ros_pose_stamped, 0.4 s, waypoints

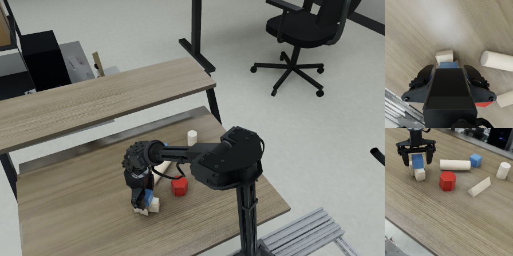R 281 121 52, 1 0 -100, 77 -64 0, 54. Camera -143 193 668, 66 -32 -68, -42 -91 1
pose: {position: {x: 0.2810, y: 0.1210, z: 0.0520}, orientation: {x: 0.905, y: 0.426, z: 0.002, w: 0.001}}
gripper: {position: 0.0537}

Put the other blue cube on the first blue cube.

pose: {position: {x: 0.2881, y: 0.1187, z: 0.0859}, orientation: {x: 0.917, y: 0.399, z: -0.006, w: 0.000}}
gripper: {position: 0.0558}
